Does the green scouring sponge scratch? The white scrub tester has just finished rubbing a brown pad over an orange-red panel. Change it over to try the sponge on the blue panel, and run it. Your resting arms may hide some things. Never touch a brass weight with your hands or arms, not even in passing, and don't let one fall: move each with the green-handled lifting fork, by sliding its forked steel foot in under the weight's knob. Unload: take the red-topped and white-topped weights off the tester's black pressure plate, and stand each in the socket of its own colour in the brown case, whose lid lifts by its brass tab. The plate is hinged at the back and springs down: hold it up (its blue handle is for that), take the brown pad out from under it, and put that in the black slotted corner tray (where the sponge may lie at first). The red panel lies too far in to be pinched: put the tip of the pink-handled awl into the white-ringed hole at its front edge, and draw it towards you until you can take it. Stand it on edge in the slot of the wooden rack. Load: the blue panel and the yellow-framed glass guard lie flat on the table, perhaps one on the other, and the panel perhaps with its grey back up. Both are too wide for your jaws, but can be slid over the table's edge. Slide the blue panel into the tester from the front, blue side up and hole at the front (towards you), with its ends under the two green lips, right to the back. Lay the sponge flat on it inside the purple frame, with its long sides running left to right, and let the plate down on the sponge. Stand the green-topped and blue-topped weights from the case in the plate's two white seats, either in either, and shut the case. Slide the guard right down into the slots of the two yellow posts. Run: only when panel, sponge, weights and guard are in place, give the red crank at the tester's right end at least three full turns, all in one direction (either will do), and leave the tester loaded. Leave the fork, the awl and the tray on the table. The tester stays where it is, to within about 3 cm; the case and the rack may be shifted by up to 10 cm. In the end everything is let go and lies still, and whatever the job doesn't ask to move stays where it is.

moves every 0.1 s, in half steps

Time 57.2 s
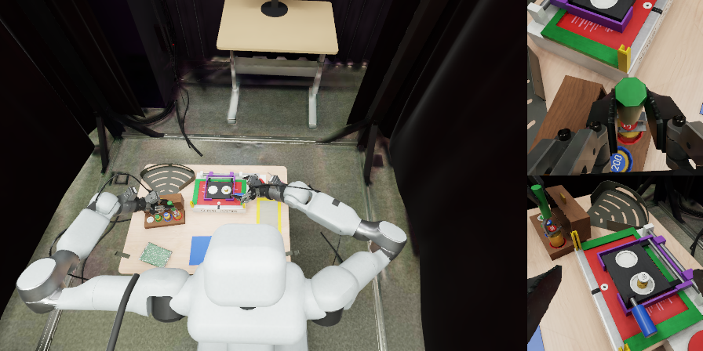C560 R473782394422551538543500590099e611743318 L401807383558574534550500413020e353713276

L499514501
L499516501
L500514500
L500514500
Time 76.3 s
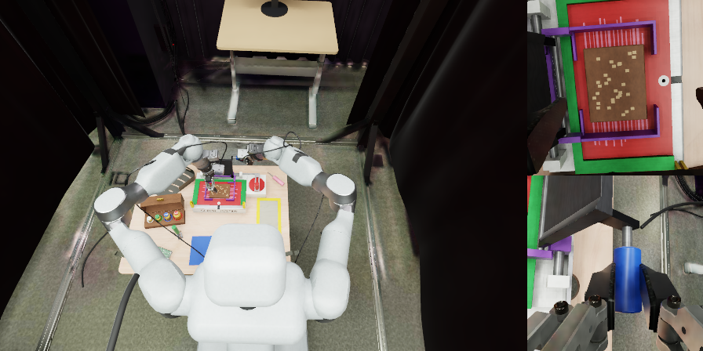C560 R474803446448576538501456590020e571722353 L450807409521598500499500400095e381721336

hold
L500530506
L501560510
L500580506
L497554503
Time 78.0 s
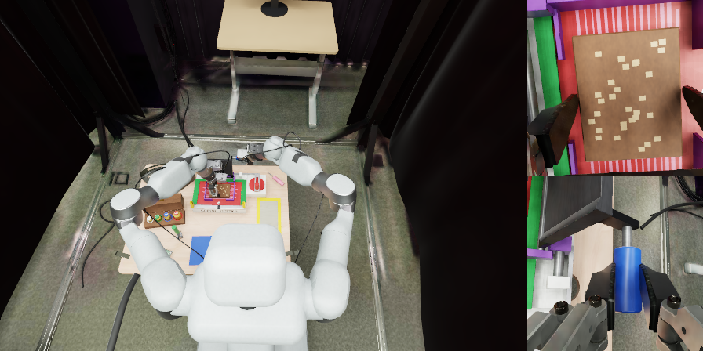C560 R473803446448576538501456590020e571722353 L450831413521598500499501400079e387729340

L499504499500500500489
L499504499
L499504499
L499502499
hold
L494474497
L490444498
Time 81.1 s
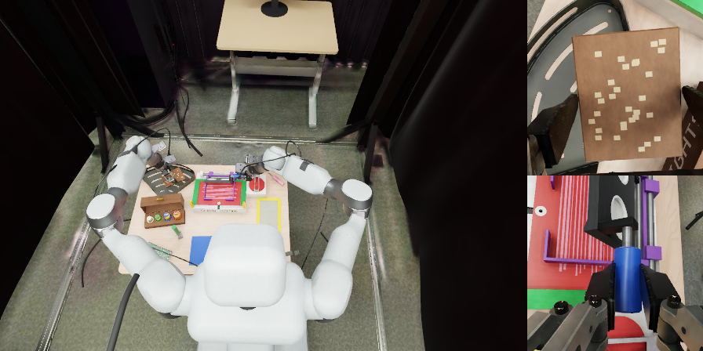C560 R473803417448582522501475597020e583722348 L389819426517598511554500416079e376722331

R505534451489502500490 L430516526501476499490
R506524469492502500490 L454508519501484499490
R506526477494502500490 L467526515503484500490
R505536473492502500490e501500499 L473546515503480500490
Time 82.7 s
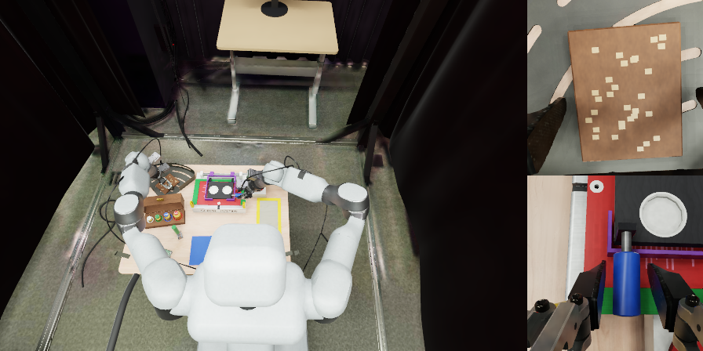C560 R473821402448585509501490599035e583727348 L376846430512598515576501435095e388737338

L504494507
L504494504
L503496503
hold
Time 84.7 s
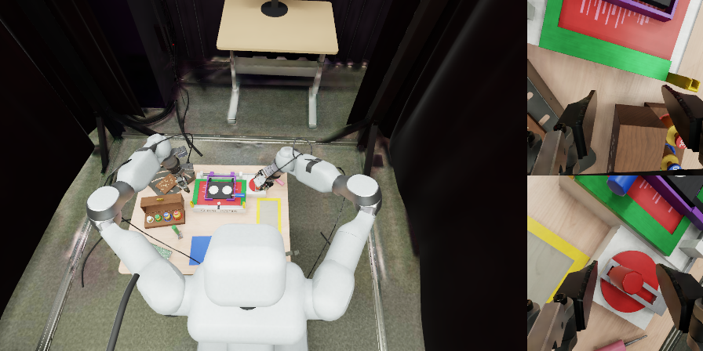C560 R497813412460590513445465576049e587710347 L413815406517598488532483407051e377713333

R528498520514478492500 L548498437493520498500
R525500520514480492500e503500497 L548500437493520496500e492474491
R522500517513480493500e504502499 L545504434493520496500e492472491
R522500515511478492500 L536504434494518497500
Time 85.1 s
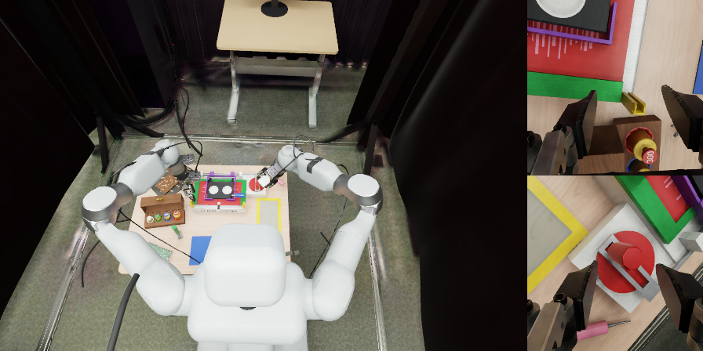C560 R502813416462591516432461562049e588709347 L423815395517597481519478404051e375710331

R525502517514478492500 L541506433496518496500
R522500520514480492500 L541508433496516496500
R521502516513480493500 L541510433496516496500e492486489
R521502516513478493500 L538512433497512494500e490484487
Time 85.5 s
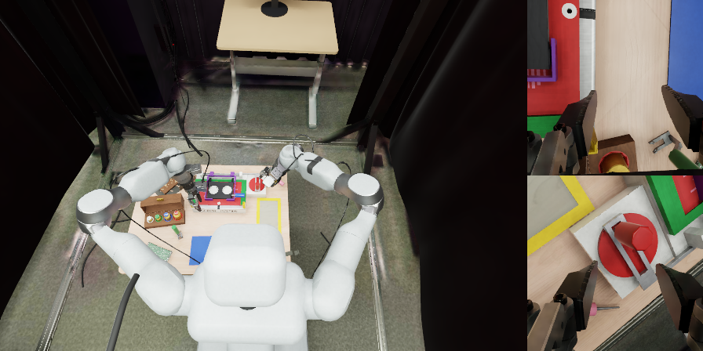C560 R506814419464592519422460547049e588708346 L431816382519596477509475403051e373709328

R522504515514478492500 L535514430499510496500
R522504517514480492500 L535514430499510496500
R518506513514480492500 L541516430500510494500
R518508513514480492500 L539520429502506493500
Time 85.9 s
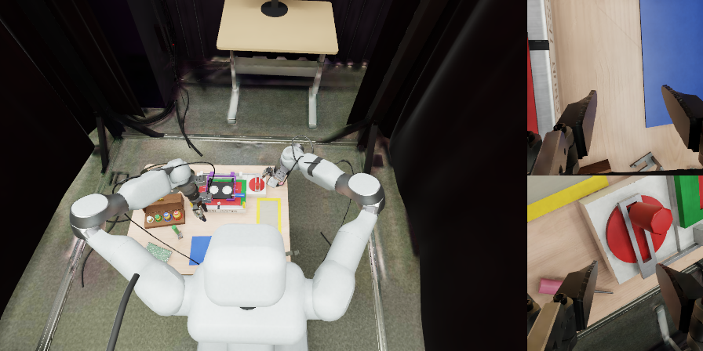C560 R510815422466591523413460531049e588707346 L438819370521595478502477403051e370708324

R518508510511478492500 L538520427502504493500
R518506510511478492500 L539520429502504493500
R518506513514478492500e507504496 L542522431503502494500e486504480
R518506513514480492500e509506494 L541524430503500494500e488504479
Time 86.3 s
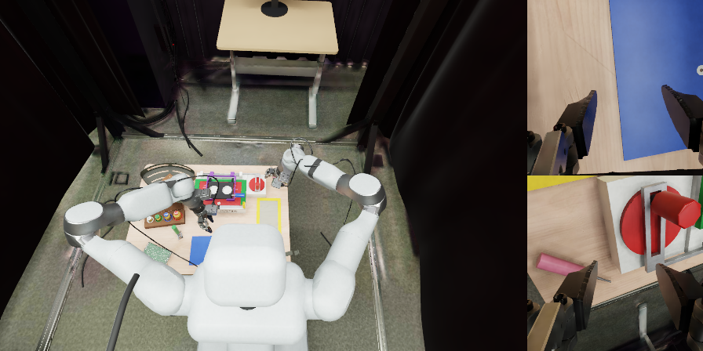C560 R513817425468591527408464513049e589707346 L446823359525595480501480402051e367710319

R518512510514476492500 L522514451
R521512513517468489500 L507506476
R527516513519468488500 L500502494
R527516513519468488500 L499502496
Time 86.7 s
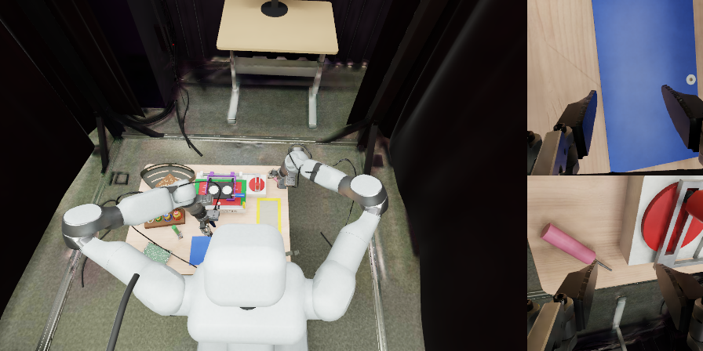C560 R517819428468590531405471488049e590707345 L448824355526595480500480402051e366710318

R524514513517468489500 L499502496e504484507
R525514515517468489500 L499502496e506480509
R528514517519470488500
R532514519520470486500e497484500
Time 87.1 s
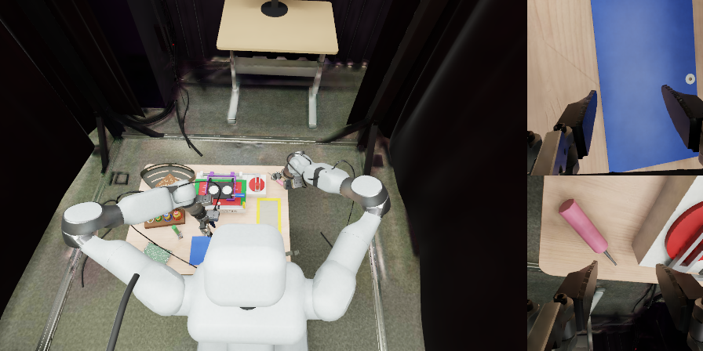C560 R522822431468588536409482463049e591707344 L448824354526595480500479402051e366708319

R528512517517472489500e496482501
R522510512514474489500
R517508512511480492500 Le507478510
R510504507507490496500 Le508476511
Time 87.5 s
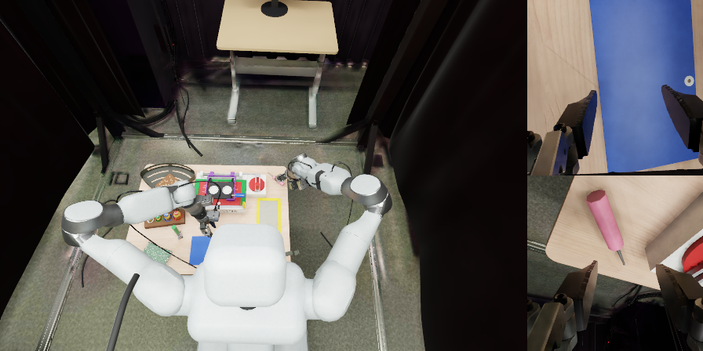C560 R526825433467586539416491447049e591705344 L448824354526594480500479402051e367707319

R510502510507490496500
R510504510509486494500
R515506510509486494500
R515504510509486494500
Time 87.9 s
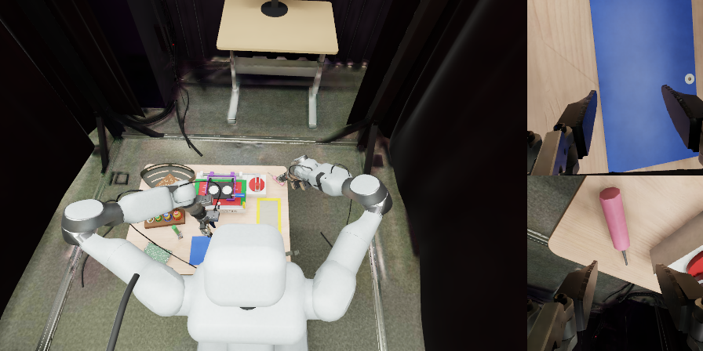C560 R527826434465585540421496439049e591705344 L448824354526595480500479402051e367706320

R513502510507490496500 Le510478510
R510500507504496496500 Le510480510
R504498504
R503498503
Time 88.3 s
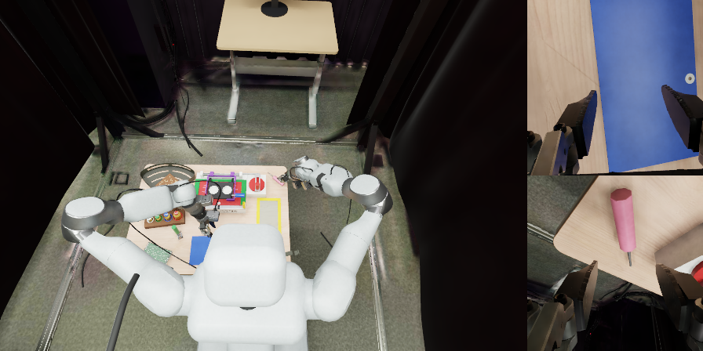C560 R528826435466584541423499437049e591705344 L448824354526595480500479402051e368703321

hold
hold
hold
hold
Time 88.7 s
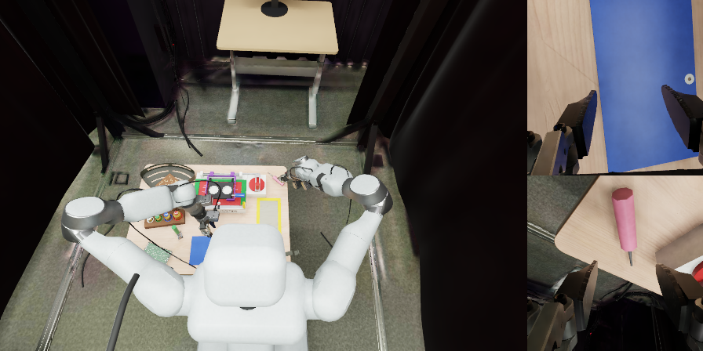C560 R529826435466585541423500437049e591705344 L448824354526595480500479402051e368703321

hold
hold
R484522515500492500500
R468544528500484500500
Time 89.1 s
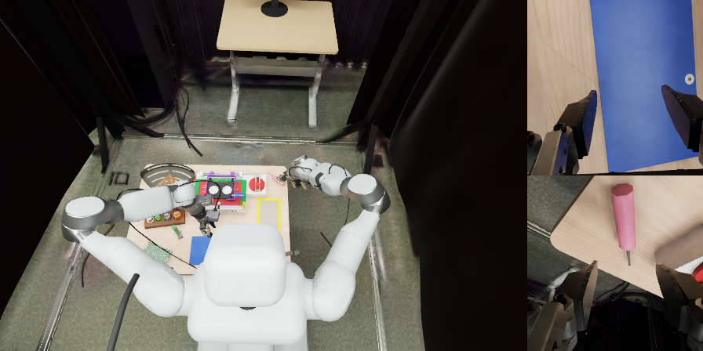C560 R526828436464584540426500433049e588707346 L448824354526595480500479402051e368703321

R471548528500486500500
R484550527500488500500
R485552528500488500500 Le508482509
R493552518500494500500 Le510478510
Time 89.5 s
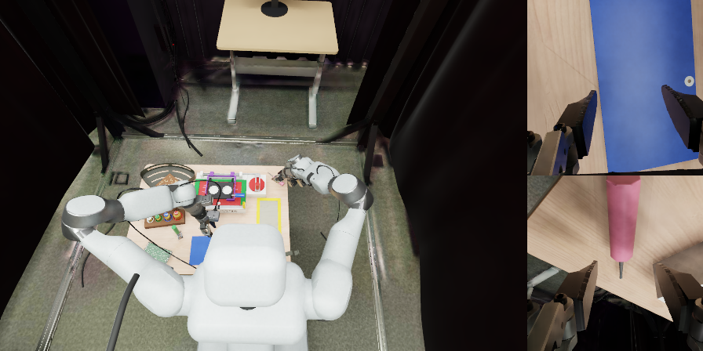C560 R521838441460584536432500426049e579714351 L448824354526594480500479402051e369702322

R503546509
R506530503
R500516500
R499504501500498500460
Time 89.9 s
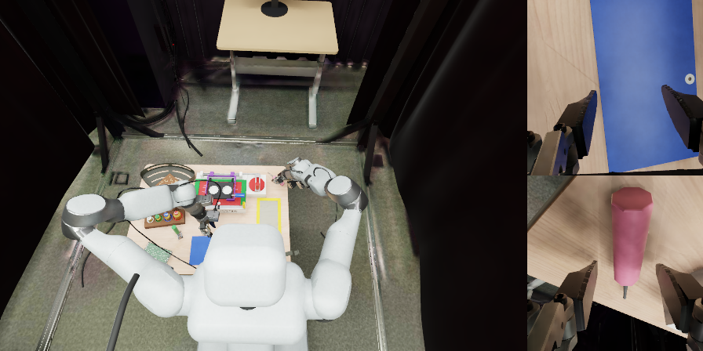C560 R521843442461585536432500426044e577719351 L448824354526595480500479402051e369701322

R499502501500500500460 Le507486507
R497502500500500500469 Le507486507
R499502499499500501488
R499502499499500501489
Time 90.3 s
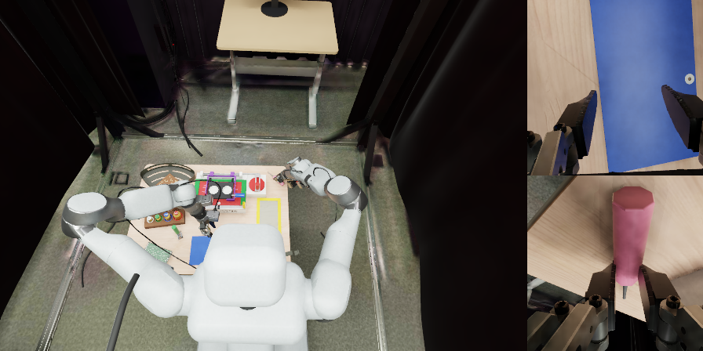C560 R521843442461585536432500426019e577719351 L448824354526595480500479402051e370699323

R499502499500500500489
R499502499500500500489
hold
hold
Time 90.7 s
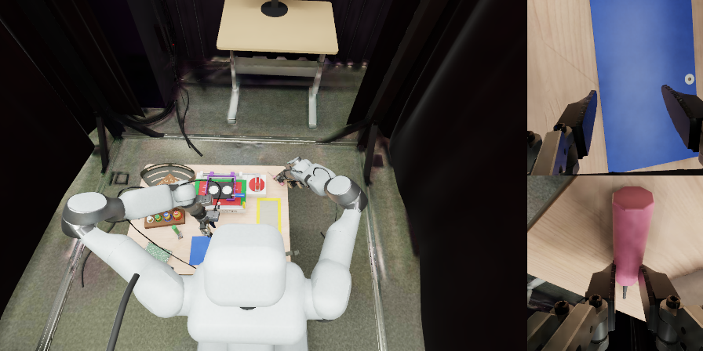C560 R521843442461585536432500426019e577719351 L448824354526595480500479402051e370700324

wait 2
L500530500
L500560500
L499574493
R500470497491508503490 L499572493
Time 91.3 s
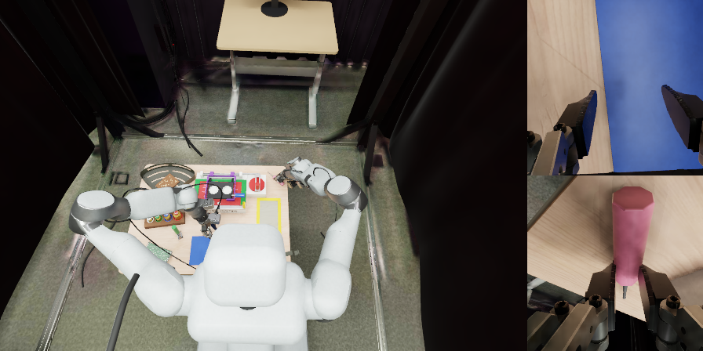C560 R521843441461585535432498427019e577718351 L448834355526595481500480402051e372704327

R499442496484516504490 L497570494
R500440506490512504490 L497548494
R499442499491516508490 L497530494
R496446476483524514490 L499520499
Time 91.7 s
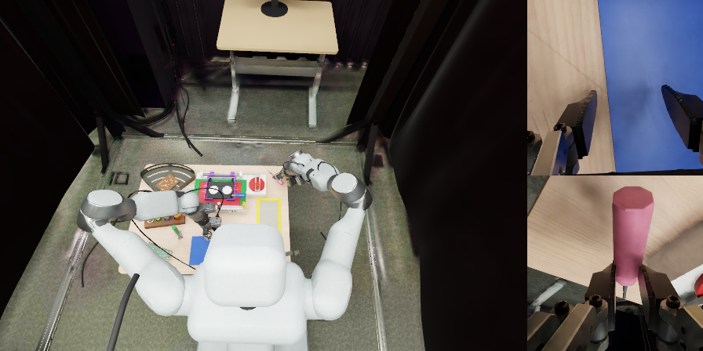C560 R520834438460587530424487436019e580713350 L448843354526595480500480402051e375708330

R489438469483528520490 L500514486
R485438467484528521490 L500506475
R487448457484526521490 L501502458
R482450456485524522490 L499502450
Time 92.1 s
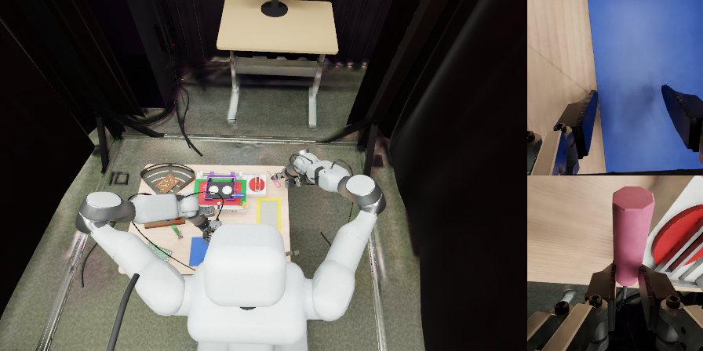C560 R517824430453584527416468456019e589709345 L448844350526595481500480402051e373709329

R481452457484524524490 L501500446
R479454459483524522490 L501500446
R478456463483524522490e529480478 L499500448
R478458466481524521490e524478482 L499500448
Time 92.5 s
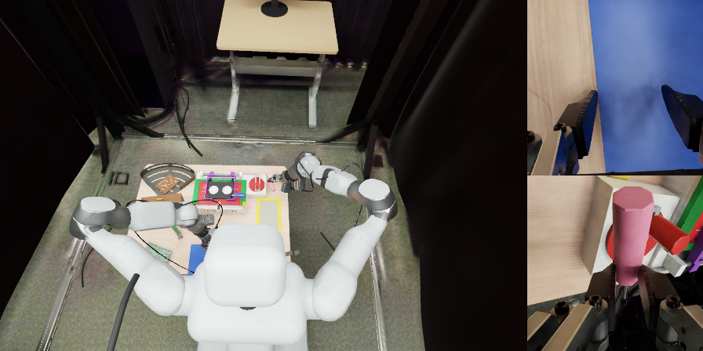C560 R512816421444579525418448477019e597707341 L448844340526595481500480402051e370709324

R482464470478524518490 L499500448
R481466471478524518490 L499500448e490492484
R479468478481520515490 L495472474503502500500e486474477
R483474483484518512490 L492442500506502500500
